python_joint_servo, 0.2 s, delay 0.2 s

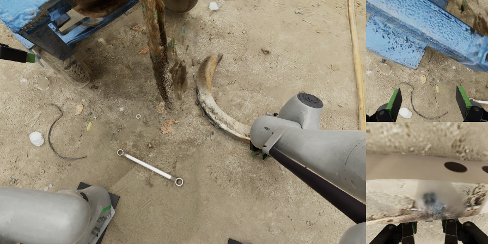R joints 5 15 1 -141 2 139 5, 396 -257 18, -28 0 -96, 1 -100 0, 41. L joints 12 -50 24 -151 5 128 29, 348 521 391, 48 0 -88, 2 -100 1, 88. Camera 164 -6 838, 31 10 -95, 33 -95 0
right.servo_j([0.080, 0.261, 0.024, -2.466, 0.031, 2.429, 0.084])
right.gripper.move(0.041)
left.servo_j([0.204, -0.875, 0.416, -2.629, 0.085, 2.228, 0.505])
left.gripper.move(0.088)

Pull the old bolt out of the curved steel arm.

right.servo_j([0.080, 0.246, 0.025, -2.490, 0.032, 2.452, 0.082])
